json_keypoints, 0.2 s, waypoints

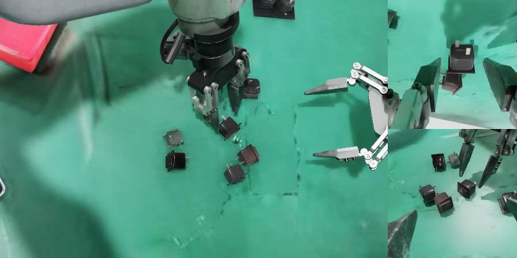R 324 -128 96, 0 83 -56, 100 0 0, 88. L 353 -24 30, -40 -34 -85, 66 -75 -1, 43. Camera 150 213 697, 26 -26 -93, -7 -97 25
{"right": {"points": [324.4, -227.5, 163.7, 270.2, -128.2, 96.6, 378.4, -128.2, 96.3]}, "left": {"points": [401.2, 16.7, 132.0, 373.8, -48.0, 29.8, 331.9, -0.9, 30.7]}}

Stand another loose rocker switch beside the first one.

{"right": {"points": [324.5, -227.6, 163.7, 270.3, -128.0, 96.7, 378.5, -128.1, 96.5]}, "left": {"points": [394.7, 11.5, 119.8, 367.1, -52.9, 17.5, 325.5, -6.1, 18.4]}}
